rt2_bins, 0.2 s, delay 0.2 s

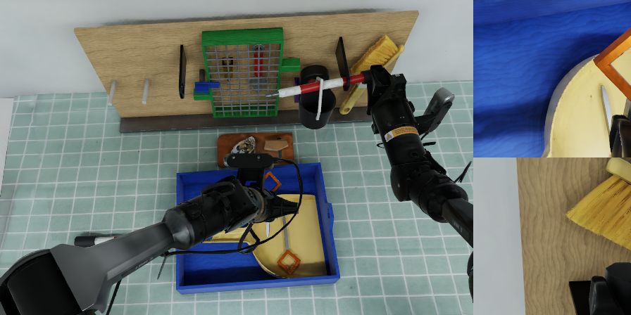R 482 -245 240, 99 13 -9, -9 -1 -100, 24. L 278 -39 113, 31 -27 -91, -16 -96 23, 5. Camera 12 -9 858, 45 3 -89, 0 -100 -4

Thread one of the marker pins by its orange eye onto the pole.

0 128 128 128 128 128 128 255 149 135 141 110 82 100 255
